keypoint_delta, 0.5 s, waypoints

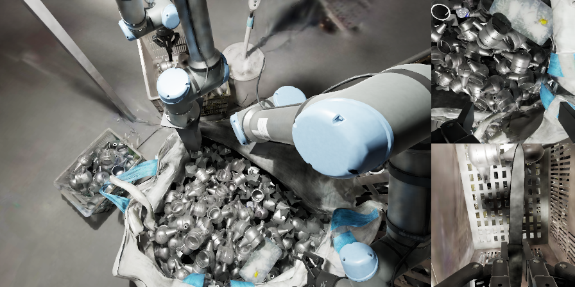R -239 893 773, 0 100 -7, 99 1 17, 16. L 272 814 -220, -43 90 6, -15 0 -99, 88. Camera 1542, 0 96 28, 100 0 0

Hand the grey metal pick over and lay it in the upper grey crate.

R523697511515489448484489437 L500500500500500505499500496
